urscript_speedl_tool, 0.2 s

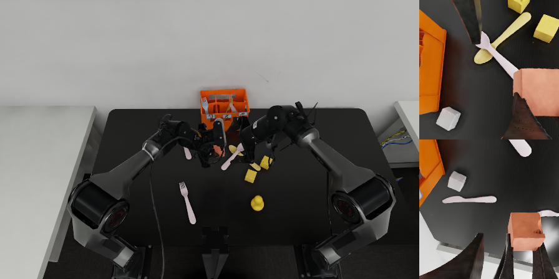R 75 678 407, -52 85 13, 9 20 -98, 100. L 15 712 411, 49 85 21, 8 19 -98, 29. Camera 880, 0 84 54, 100 0 0

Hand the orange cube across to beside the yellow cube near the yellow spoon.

speedl(in_tool([-0.001, 0.000, -0.001, 0.00, 0.00, 0.00]), a=5) # right
rq_move(0) # right
speedl(in_tool([-0.001, 0.002, 0.000, 0.00, 0.00, 0.00]), a=5) # left
rq_move(255) # left
